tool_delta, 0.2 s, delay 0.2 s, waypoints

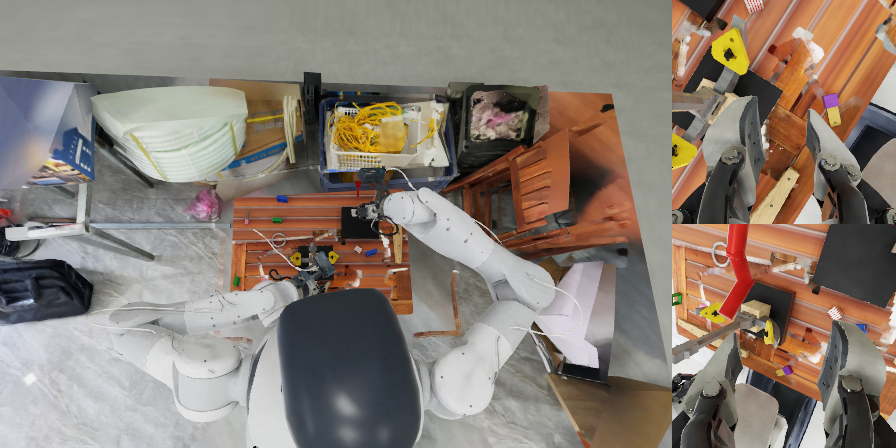R 80 1046 369, -44 86 26, 89 39 23, 55. L -31 1151 188, 57 73 38, 57 -2 -82, 29. Camera 1325, 0 95 30, 100 0 0

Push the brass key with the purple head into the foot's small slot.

R500500500501499499501 L502533533500469490501
